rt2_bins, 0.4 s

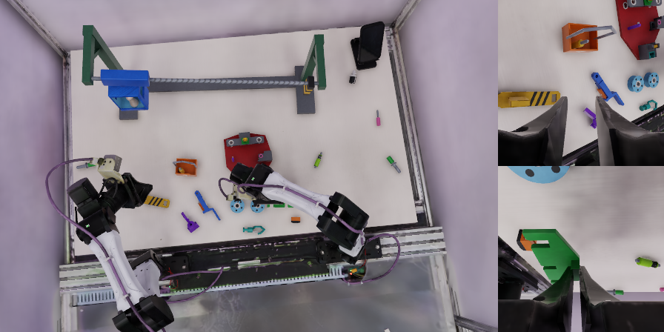R 184 -113 71, -6 -21 -98, 99 -12 -3, 7. L 240 293 184, 62 -48 -61, -19 -86 48, 27. Camera 40 21 1391, 19 -3 -98, -10 -99 1

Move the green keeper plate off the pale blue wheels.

0 130 91 127 128 127 128 255 128 128 128 128 128 128 174
